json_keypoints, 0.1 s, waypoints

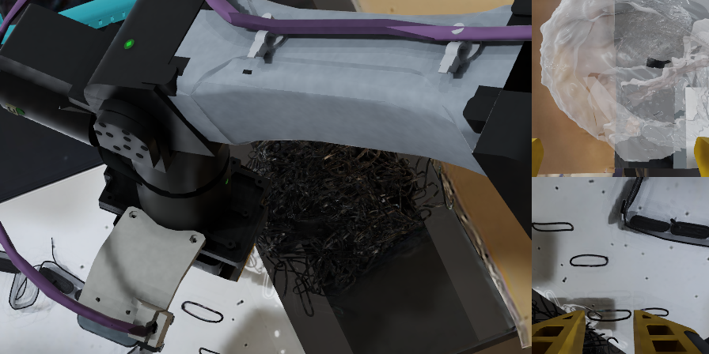R 240 -74 45, -7 3 -100, 72 70 -3, 27. L 275 347 309, 50 0 -87, 1 -100 0, 93. Camera -61 -3 889, 36 -15 -92, -38 -92 0
{"right": {"points": [248.1, -78.0, 164.4, 222.9, -90.7, 45.5, 256.4, -58.0, 44.1]}, "left": {"points": [214.9, 347.5, 413.0, 275.2, 291.0, 309.2, 274.4, 404.0, 308.8]}}

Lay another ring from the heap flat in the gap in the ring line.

{"right": {"points": [252.4, -74.5, 160.9, 232.7, -85.8, 41.3, 261.5, -56.4, 40.9]}, "left": {"points": [214.8, 347.4, 413.1, 275.1, 290.8, 309.4, 274.4, 403.8, 308.9]}}
